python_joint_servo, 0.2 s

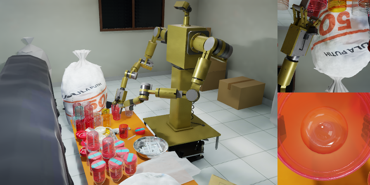R joints -77 74 -149 86 9 -61 -149, 496 -240 97, 33 18 -93, 47 -88 0, 70. L joints -112 -82 133 -76 -74 50 -113, 496 19 264, 10 -87 -48, 99 11 0, 81. Camera 989 1675 997, -32 -88 -34, -94 34 0
right.servo_j([-1.336, 1.299, -2.605, 1.505, 0.151, -1.064, -2.608])
right.gripper.move(0.070)
left.servo_j([-1.963, -1.436, 2.327, -1.320, -1.299, 0.873, -1.979])
left.gripper.move(0.081)

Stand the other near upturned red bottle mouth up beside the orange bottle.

right.servo_j([-1.344, 1.302, -2.606, 1.485, 0.144, -1.042, -2.609])
right.gripper.move(0.060)
left.gripper.move(0.083)
